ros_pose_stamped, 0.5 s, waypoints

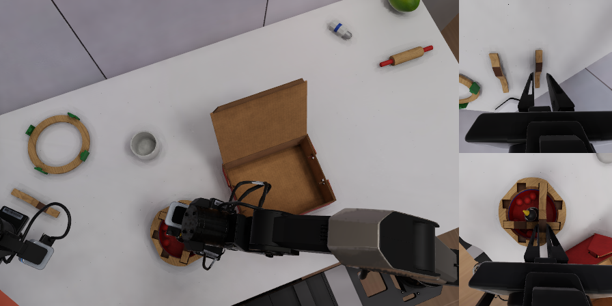R 249 91 47, 30 42 -86, 79 -61 -2, 13. L 345 442 53, -6 19 -98, -71 68 17, 24. Camera 171 51 843, 24 -9 -97, -36 -93 0
right_pose: {position: {x: 0.2488, y: 0.0908, z: 0.0473}, orientation: {x: -0.865, y: -0.425, z: -0.237, w: 0.126}}
right_gripper: {position: 0.0131}
left_pose: {position: {x: 0.3454, y: 0.4416, z: 0.0531}, orientation: {x: -0.388, y: 0.917, z: 0.097, w: 0.011}}
left_gripper: {position: 0.0235}

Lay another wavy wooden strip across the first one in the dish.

right_pose: {position: {x: 0.2460, y: 0.0889, z: 0.0428}, orientation: {x: -0.857, y: -0.418, z: -0.268, w: 0.140}}
right_gripper: {position: 0.0000}
left_pose: {position: {x: 0.3453, y: 0.4415, z: 0.0532}, orientation: {x: -0.388, y: 0.916, z: 0.098, w: 0.011}}
left_gripper: {position: 0.0238}
